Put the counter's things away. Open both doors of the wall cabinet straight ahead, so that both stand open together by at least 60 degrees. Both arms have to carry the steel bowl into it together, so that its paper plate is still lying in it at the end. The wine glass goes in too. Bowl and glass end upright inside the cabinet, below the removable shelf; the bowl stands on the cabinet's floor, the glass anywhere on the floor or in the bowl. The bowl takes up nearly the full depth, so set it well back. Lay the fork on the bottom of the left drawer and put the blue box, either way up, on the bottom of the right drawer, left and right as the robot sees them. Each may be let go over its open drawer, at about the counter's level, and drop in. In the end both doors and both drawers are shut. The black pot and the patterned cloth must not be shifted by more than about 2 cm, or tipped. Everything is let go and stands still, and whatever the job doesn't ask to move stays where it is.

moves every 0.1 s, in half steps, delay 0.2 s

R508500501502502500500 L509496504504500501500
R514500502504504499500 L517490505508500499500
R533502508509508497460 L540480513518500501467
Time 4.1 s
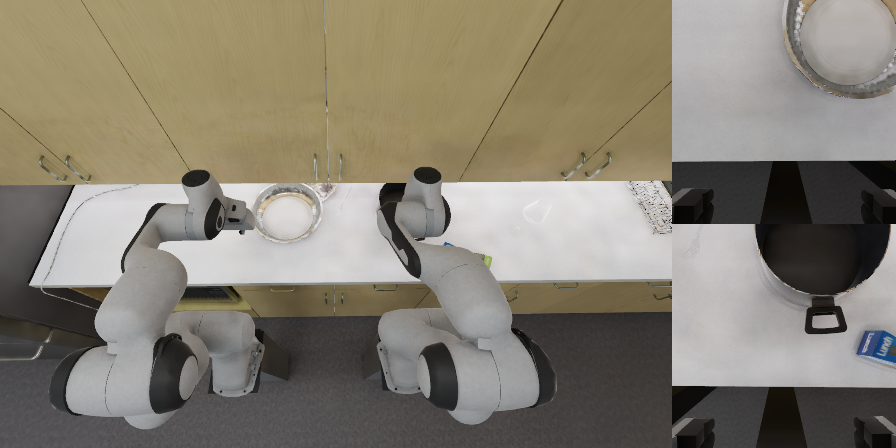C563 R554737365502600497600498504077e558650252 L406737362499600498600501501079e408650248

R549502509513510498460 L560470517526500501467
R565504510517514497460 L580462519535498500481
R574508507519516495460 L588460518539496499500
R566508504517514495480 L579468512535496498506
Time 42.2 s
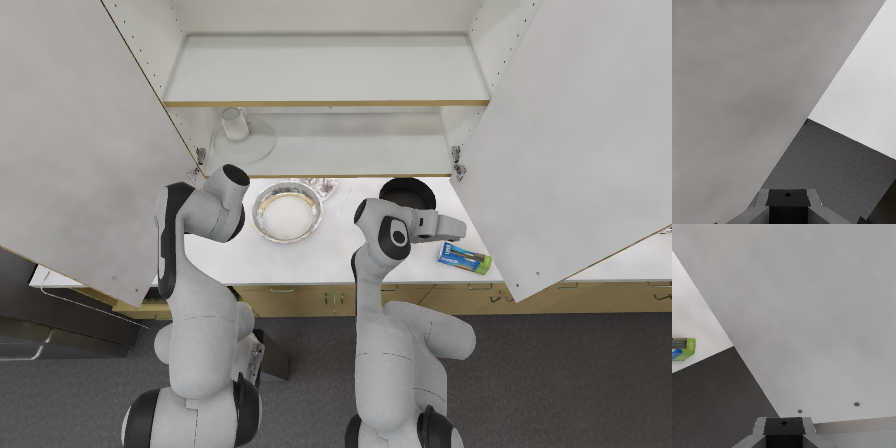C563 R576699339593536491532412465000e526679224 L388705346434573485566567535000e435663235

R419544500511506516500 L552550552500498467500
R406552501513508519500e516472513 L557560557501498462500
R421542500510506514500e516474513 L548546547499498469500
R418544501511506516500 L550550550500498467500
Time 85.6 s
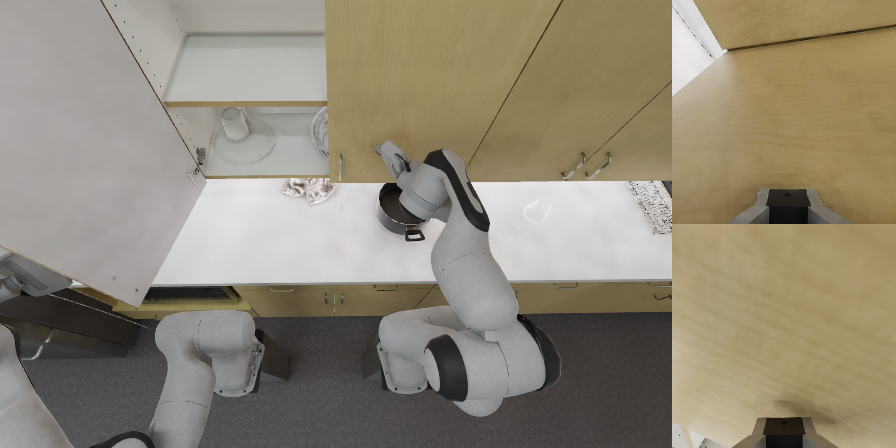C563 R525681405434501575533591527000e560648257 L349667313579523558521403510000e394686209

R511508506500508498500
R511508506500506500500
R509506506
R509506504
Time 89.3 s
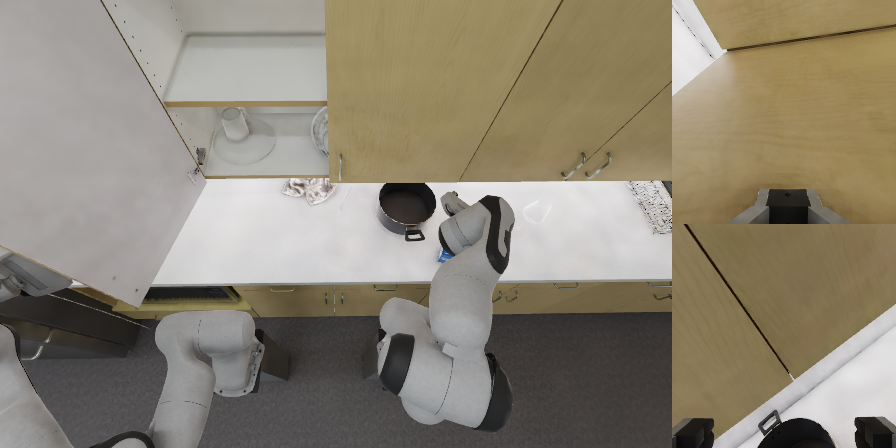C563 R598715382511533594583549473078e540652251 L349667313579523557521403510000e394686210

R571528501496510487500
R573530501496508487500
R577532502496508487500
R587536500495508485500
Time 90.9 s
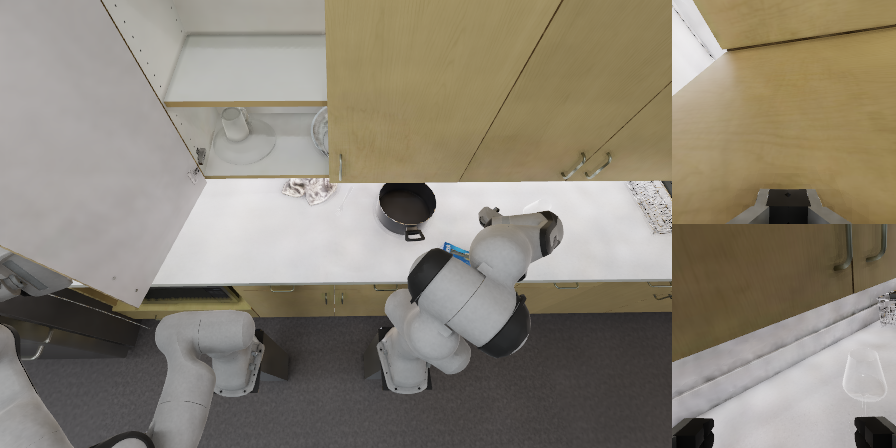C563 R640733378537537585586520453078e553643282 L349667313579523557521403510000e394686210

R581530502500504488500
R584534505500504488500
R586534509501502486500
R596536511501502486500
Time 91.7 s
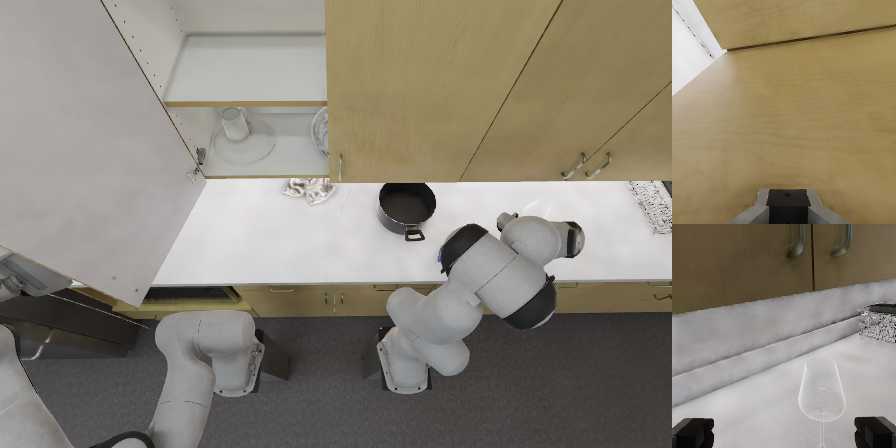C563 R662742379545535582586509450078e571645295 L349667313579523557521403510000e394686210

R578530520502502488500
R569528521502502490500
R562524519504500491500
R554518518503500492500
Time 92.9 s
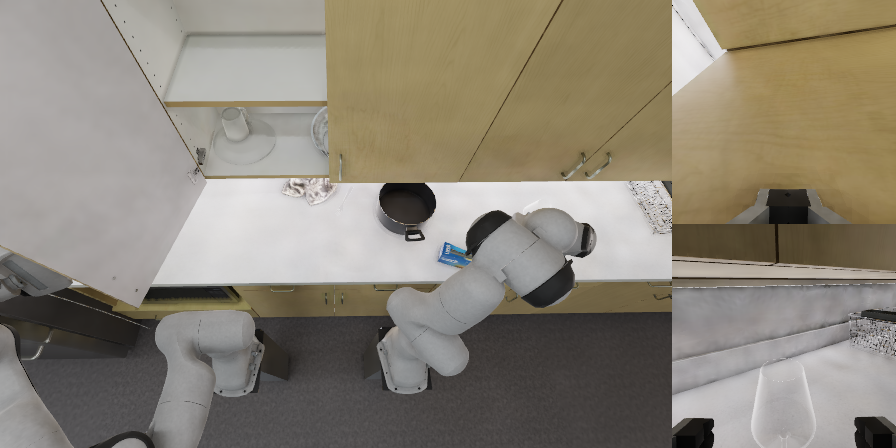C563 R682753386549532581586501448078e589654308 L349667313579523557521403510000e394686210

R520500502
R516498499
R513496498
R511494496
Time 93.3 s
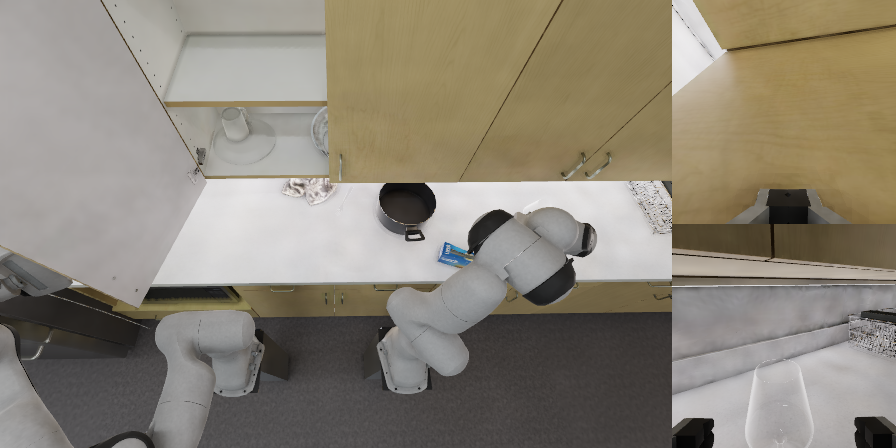C563 R684754387549531581586500448078e590655309 L349667313579523557521403510000e394686210

R511494496
R509496496
R505498497
hold
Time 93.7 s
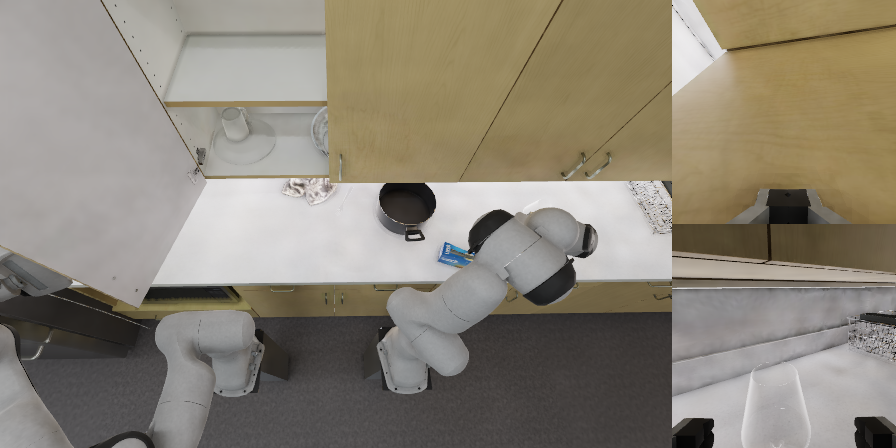C563 R685753387550530582585500448078e591655309 L349667313579523557521403510000e394686210

hold
hold
hold
hold
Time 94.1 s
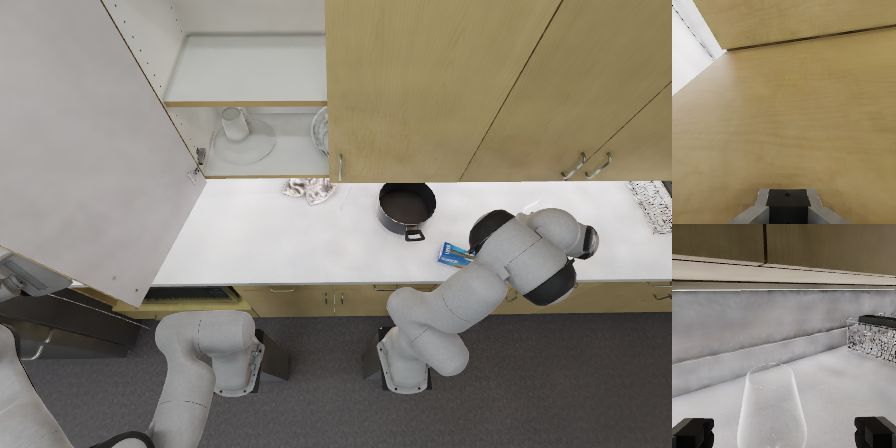C563 R686753387550529582586500448078e591655309 L349667313579523557521403510000e394686210

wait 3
R492500499
R487500496500498500500
R484504499500496500500
R483508505500494500500
R491512519502494500500
R500516533500494500500
R514520545
R525522553
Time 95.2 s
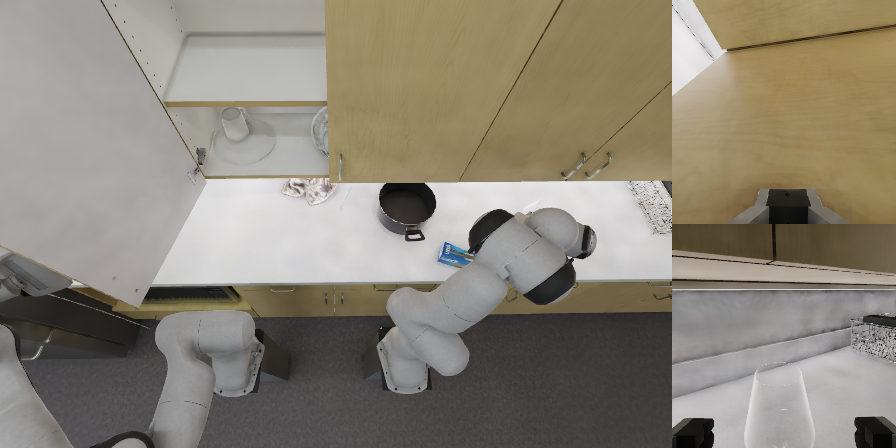C563 R684754388548528583586500450078e591656310 L349667313579523557521403510000e394686210

R532522557
R535522555
R535522553
R534520547
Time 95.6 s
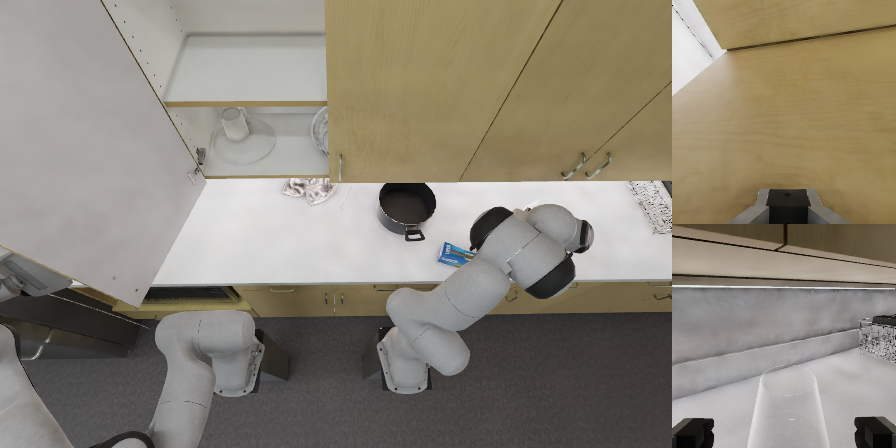C563 R686756395546527584588500452078e594659313 L349667313579523557521403510000e394686210

R528516536
R523512531
R520510526
R518508524
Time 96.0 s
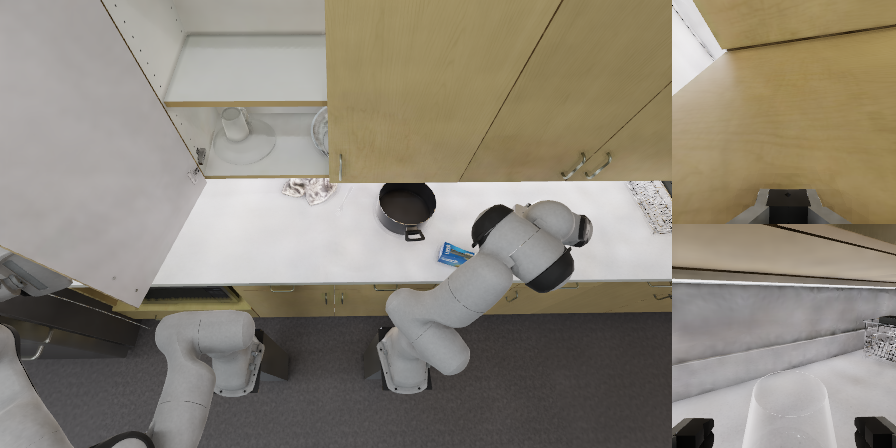C563 R690759401546527585588499452078e598663317 L349667313579523557521403510000e394686210

R516508521
R516508521
R517508519
R515506517
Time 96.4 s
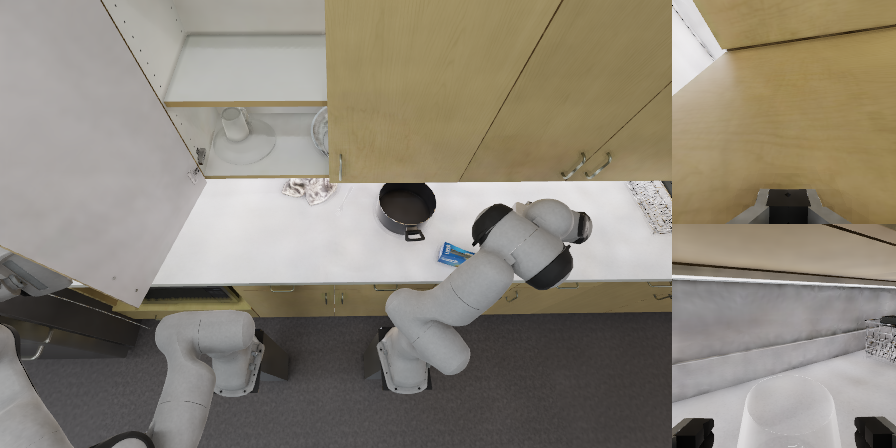C563 R691760404546527585588499453078e599665319 L349667313579523557521403510000e394686210

R512504514
R510502510
R507502507499504504500
R507500505499504504500
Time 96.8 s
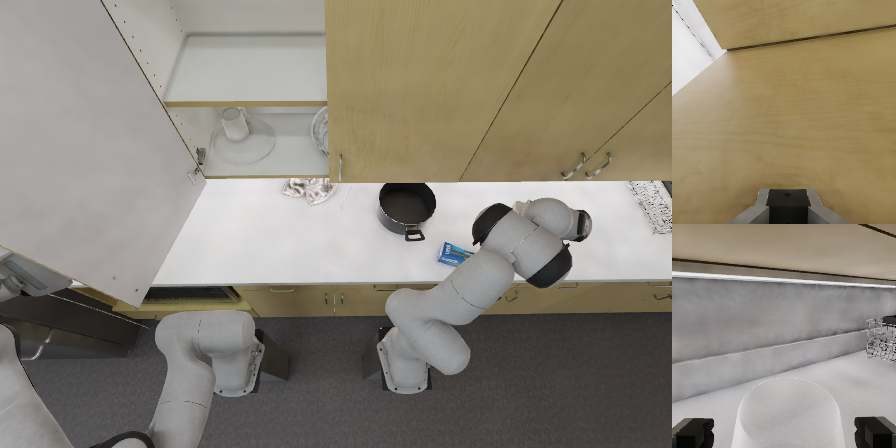C563 R693761406546527585588498453078e600666321 L349667313579523557521403510000e394686210

R505500505
R506500503
R504500503499502504495
R504500503499502504495
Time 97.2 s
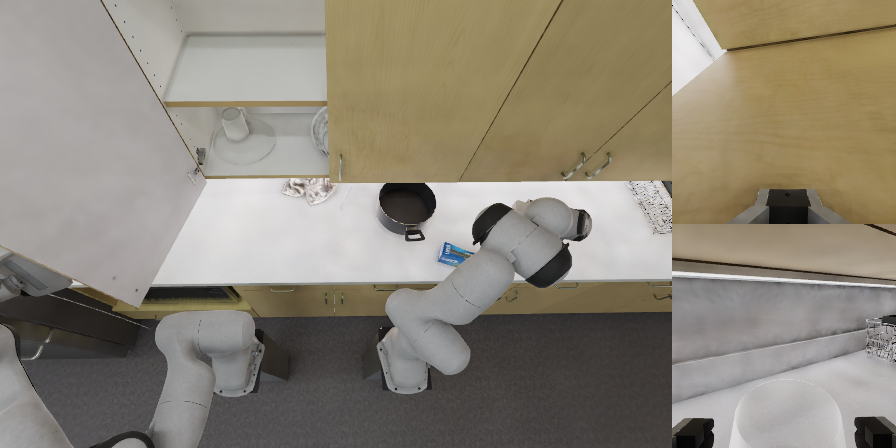C563 R693761406547527584588498452078e600667321 L349667313579523557521403510000e394686210

R502500500501502504491
R502500498502500502491
R502500498502500502495
R500502498500500500491
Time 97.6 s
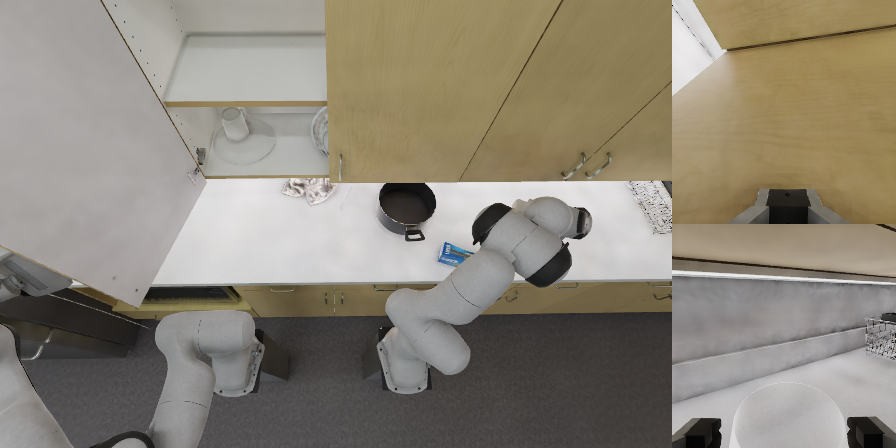C563 R693761407547528584587499451065e600667321 L349667313579523557521403510000e394686210

R500500498500500500491
R500500500500498500491
R500500500500498500495
R500500500500498500495
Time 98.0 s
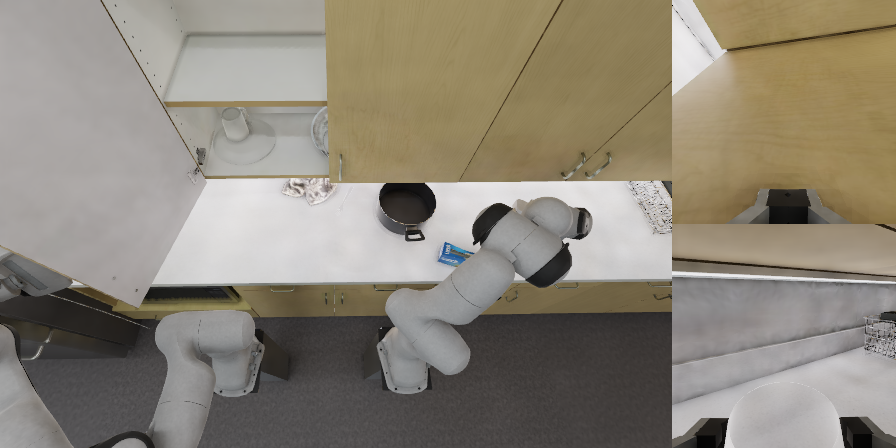C563 R694761407547528584587500451060e601667321 L349667313579523557521403510000e394686210

R498500500500498500495
R498500500500498500506
hold
hold
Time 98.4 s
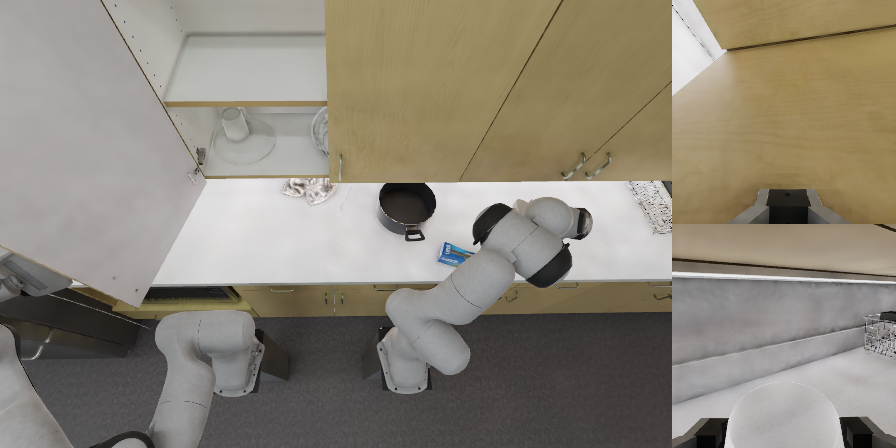C563 R694761407547528584587500451060e601667321 L349667313579523557521403510000e394686210

hold
hold
R500494500
R500488500
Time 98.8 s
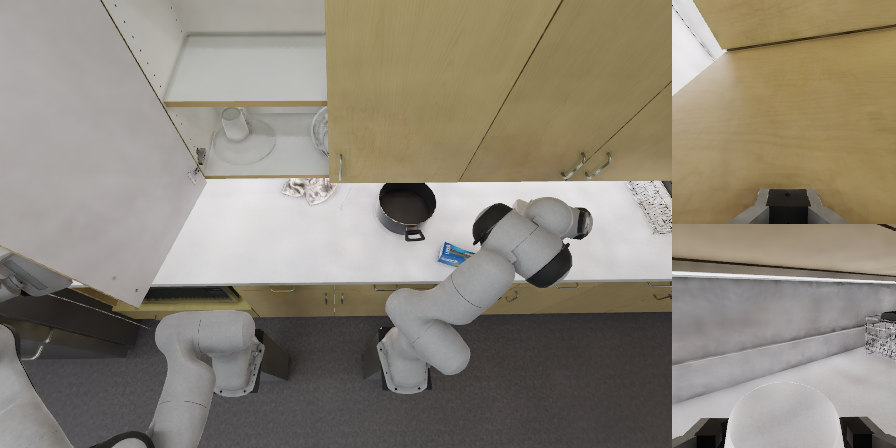C563 R694761407547528584587500451060e601667321 L349667313579523557521403510000e394686210

R496470497
R492452497
R475426489500496498500
R459402480500492498500
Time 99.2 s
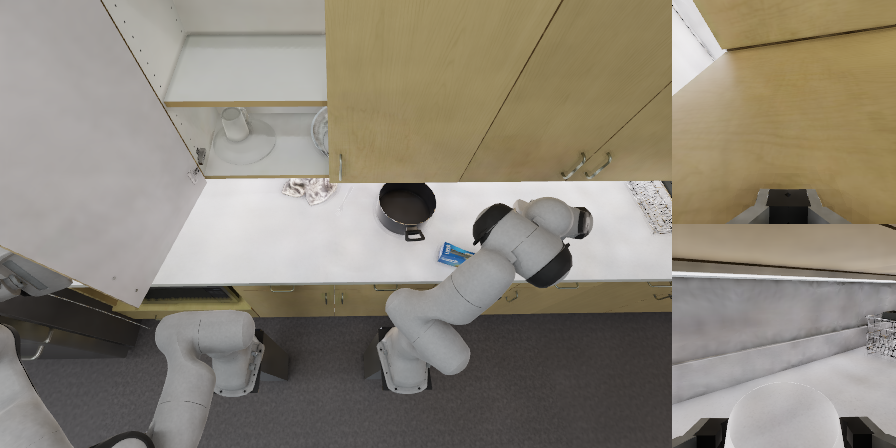C563 R694760407546528584588501452060e600667321 L349667313579523557521403510000e394686210

R431390467498488500500
R407386455498484500500
R384394446500480500500
R370402442500478500500
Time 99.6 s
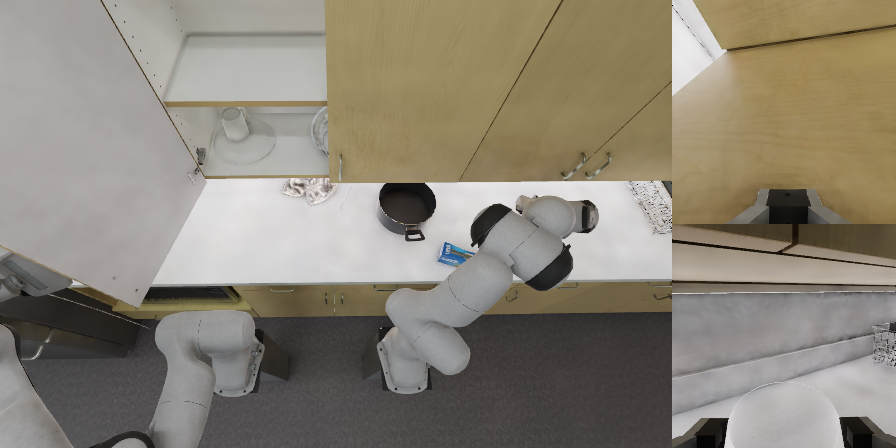C563 R691750406542528586590500456060e596662317 L349667313579523557521403510000e394686210

R370414444502478500500
R375424449502480500500
R388434455504482501500
R392438458504482501500
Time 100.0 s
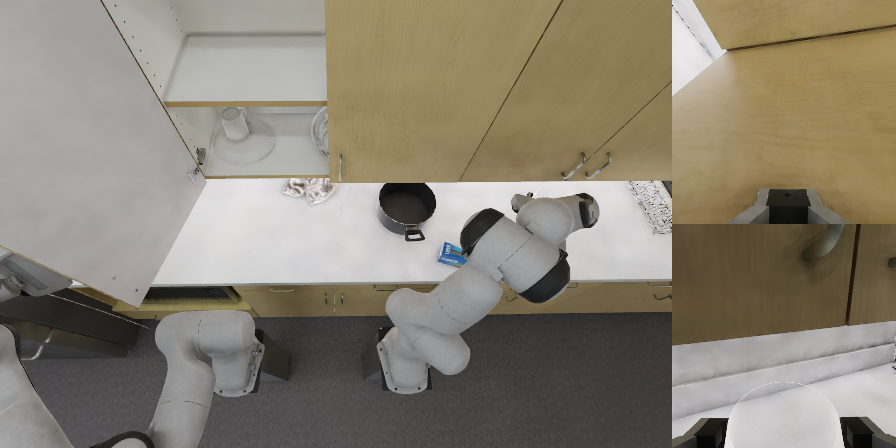C563 R676738401533530590594499466060e585652308 L349667313579523557521403510000e394686210

R393440462504482501500
R397442465504482501500
R392440466504482501500
R390440468506482501500
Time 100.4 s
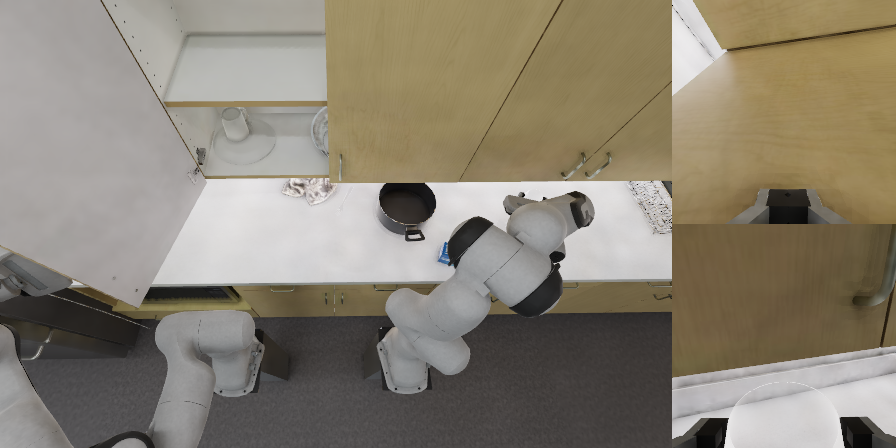C563 R664731397525530592597499474060e575647300 L349667313579523557521403510000e394686210

R388440469506482501500
R386440469506482501500
R386440469504482501500
R386440469504482501500
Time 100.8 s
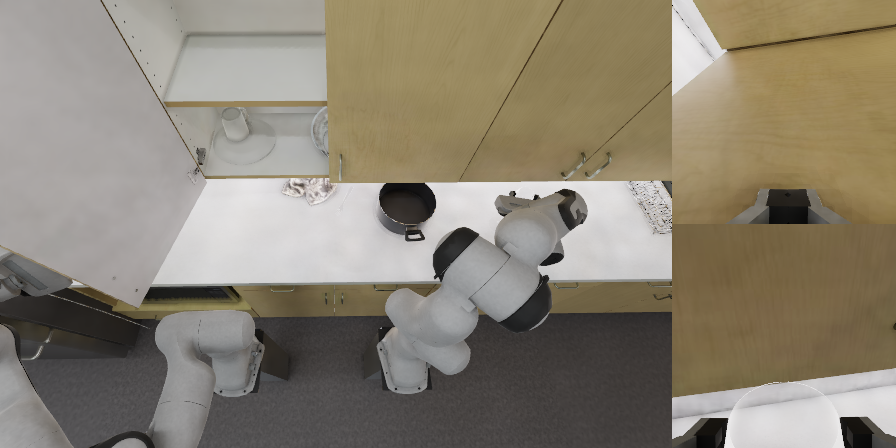C563 R652724395517530594598500482060e565644292 L349667313579523557521403510000e394686210

R410452471504486501500
R408454471506488501500
R405454473506488501500
R395452473506486501500
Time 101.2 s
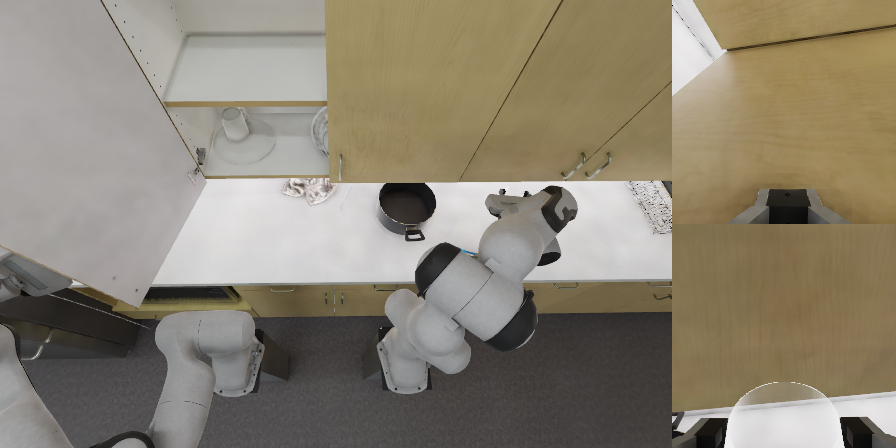C563 R639717392510530595600499490060e556643284 L349667313579523557521403510000e394686210

R409458475506486501500
R405456473504486501500
R403454472504486501500
R396452471504486501500
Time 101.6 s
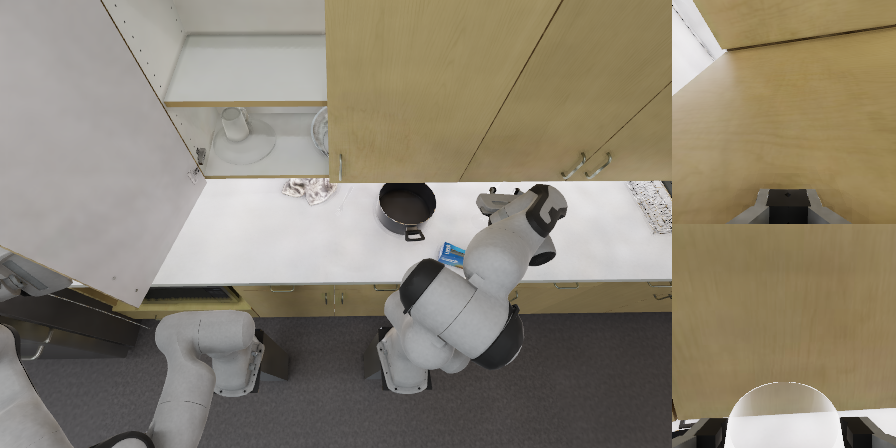C563 R629712391504530595600499496060e548644276 L349667313579523557521403510000e394686210

R409458473506490501500
R405458473506490501500
R404458470504490501500
R396458471504490503500
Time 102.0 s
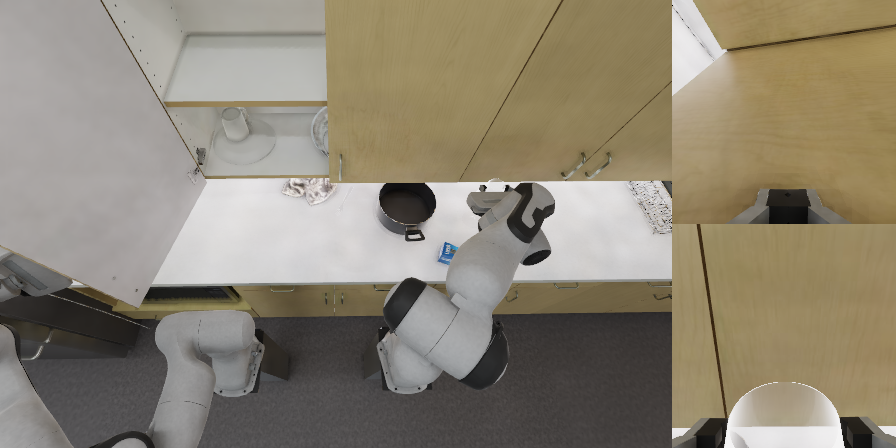C563 R618706390498530596600499502060e541646268 L349667313579523557521403510000e394686210

R412464472504492503500
R410464471504492501500
R408464469502494500500
R402460470502492500500
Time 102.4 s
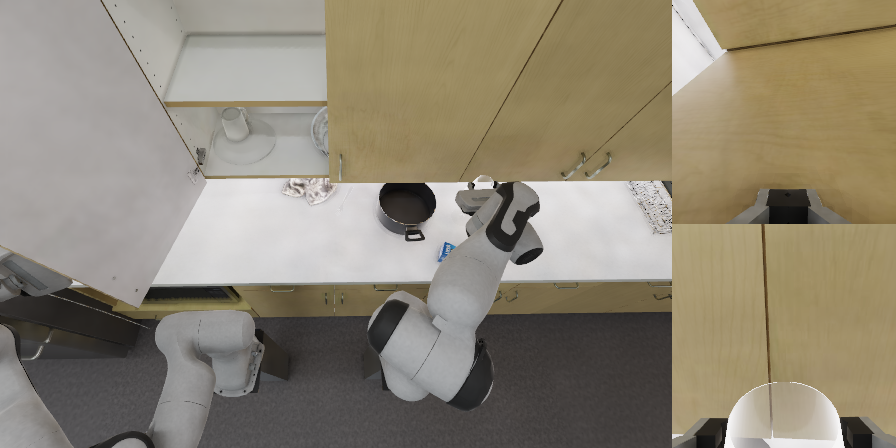C563 R606700388493529595600500508060e534650260 L349667313579523557521403510000e394686210

R416466473
R414466470504496501500
R412468470504496501500
R404466470502494500500e477562413
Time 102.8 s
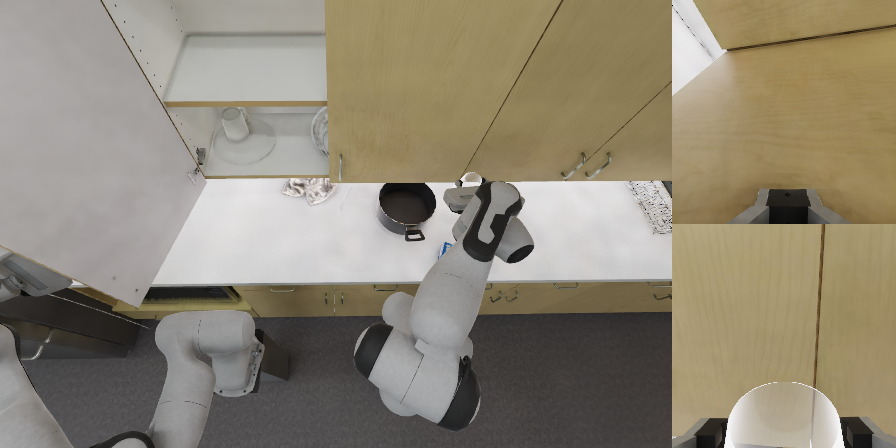C563 R594695387488529595599500512060e529655252 L349667313579523557521403510000e394686210

R418472473e486554422
R416470471
R414470472504498501500
R408470471504496501500
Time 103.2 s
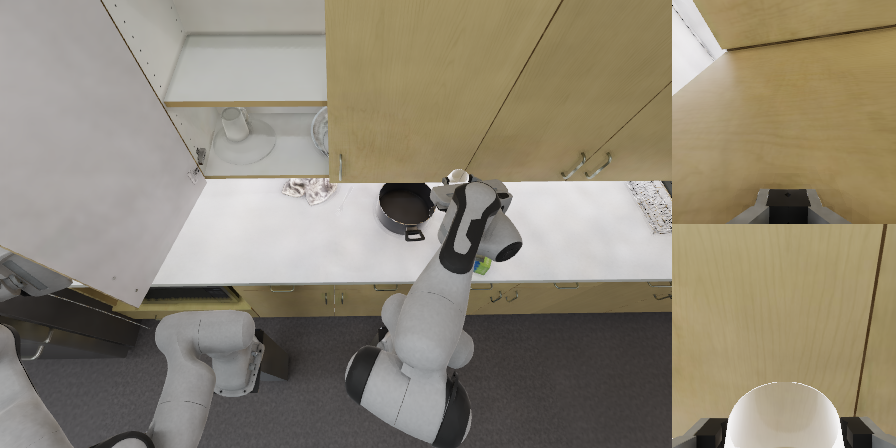C563 R582690386486530594599499515060e525661244 L349667313579523557521403510000e394686210

R423476474
R422476472
R419476473504498503500
R411472474
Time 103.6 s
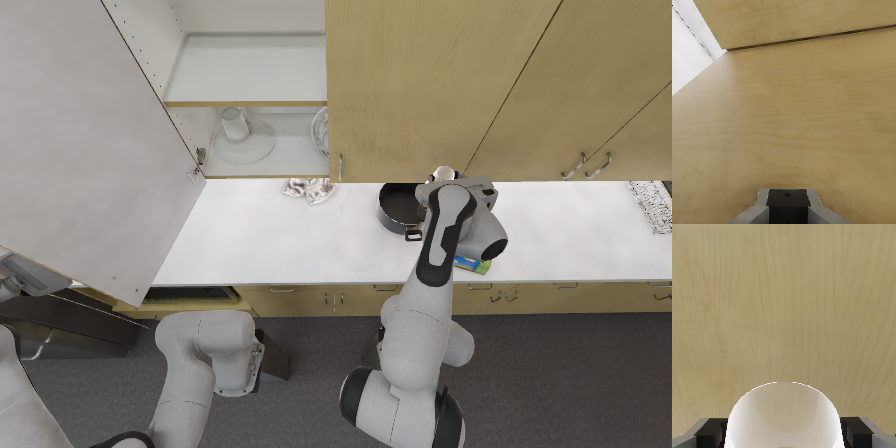C563 R570685385484529594598499518060e523667237 L349667313579523557521403510000e394686210

R427478475
R425476474
R423476476
R415474476504500503500
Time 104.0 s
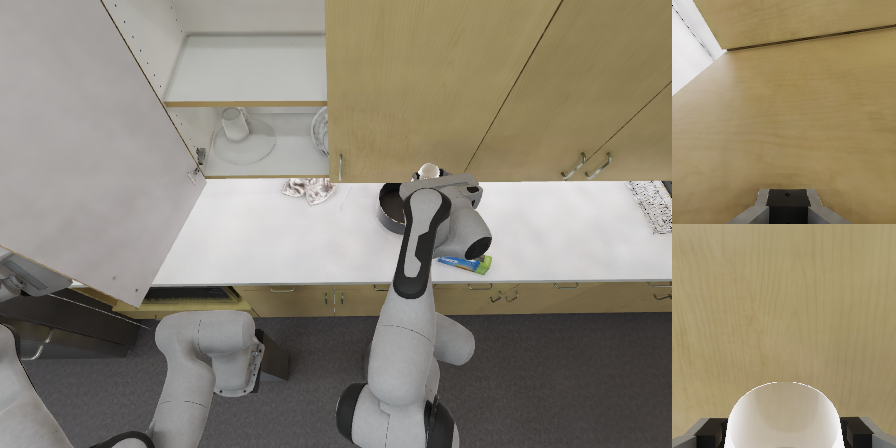C563 R558682383482529594598499519060e522672232 L349667313579523557521403510000e394686210

R429476479e509538461
R426472481
R424470482
R413468484
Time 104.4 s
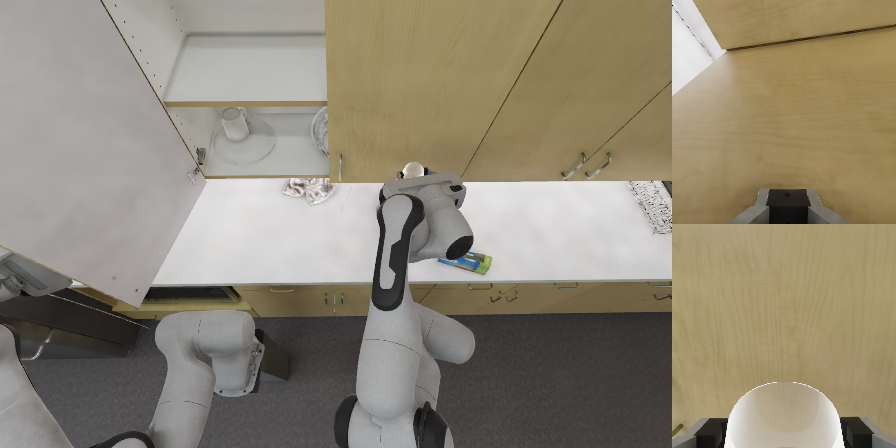C563 R548679382482530594598499519060e521677228 L349667313579523557521403510000e394686210

R430472485
R428472485
R427474487
R417472487
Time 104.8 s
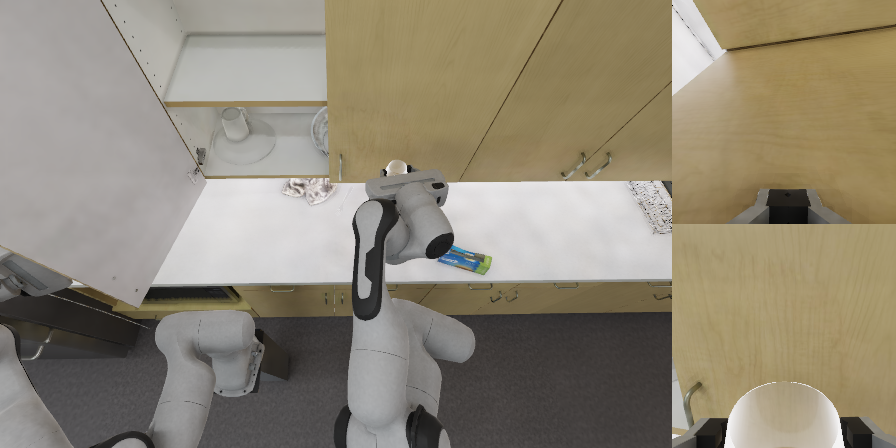C563 R534676382481530594598499520060e520680226 L349667313579523557521403510000e394686210

R437476489
R435474488
R433474490
R426472493
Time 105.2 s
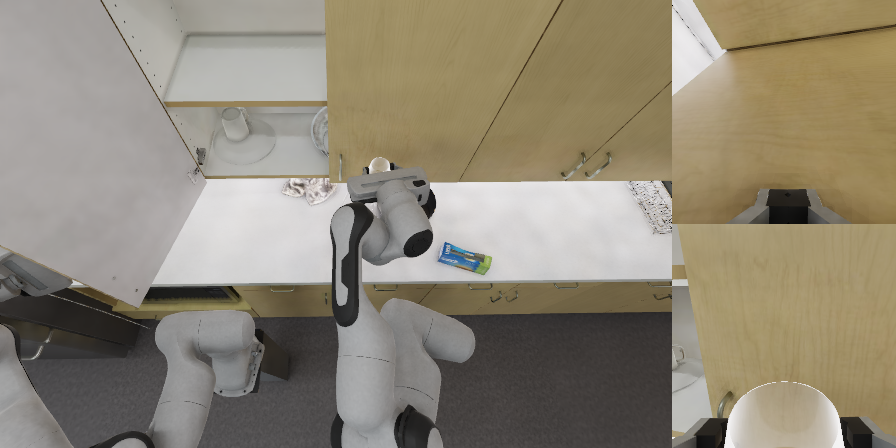C563 R522673381481530594598499520060e518683225 L349667313579523557521403510000e394686210

R418472495504504501500
R415472499506506501500
R423472500506506501500e468522508
R424472505506508501500e465522512
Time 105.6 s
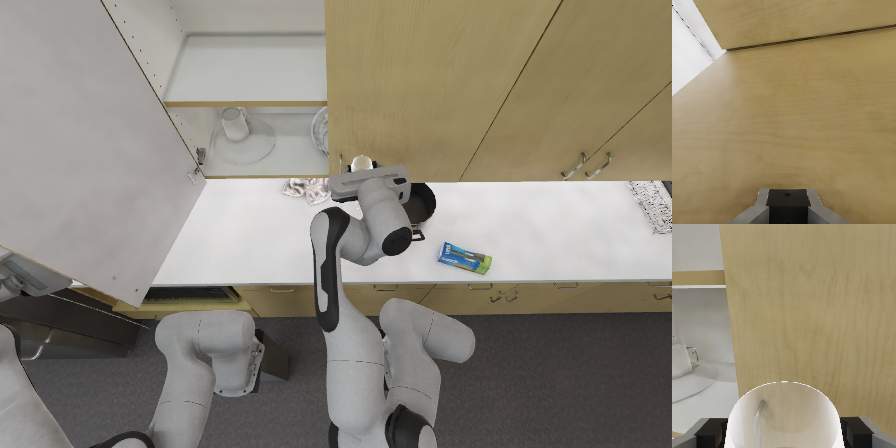C563 R511671381480530593598500521060e516684225 L349667313579523557521403510000e394686210

R424472506506506501500
R427472509506506503500
R426472515506506503500
R423474519506508503500
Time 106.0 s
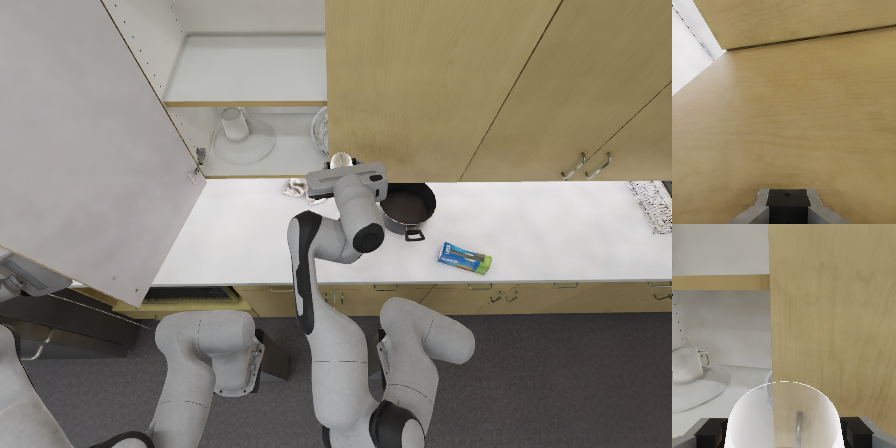C563 R496669382481530593598499520060e511687228 L349667313579523557521403510000e394686210

R425474521506508501500
R424476527506508501500
R421478530506506501500
R423478533504506501500
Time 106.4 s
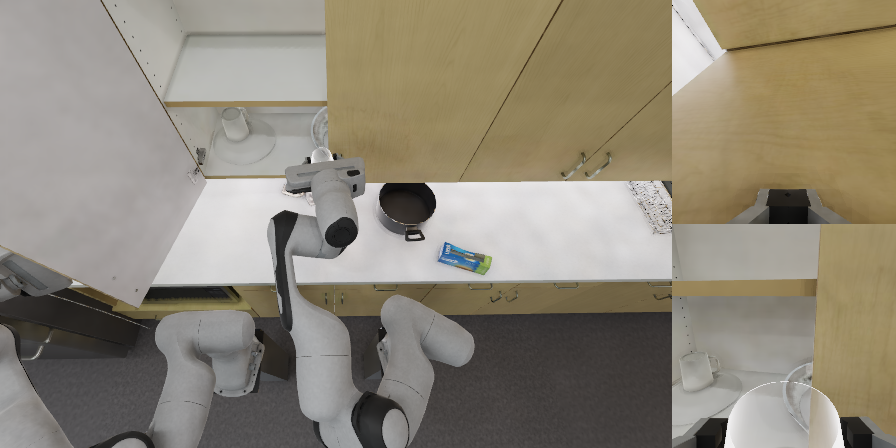C563 R485668385483530594598499518060e506688231 L349667313579523557521403510000e394686210

R423480541504506501500
R426482548504506501500
R432484549504506501500
R452486538502506500500
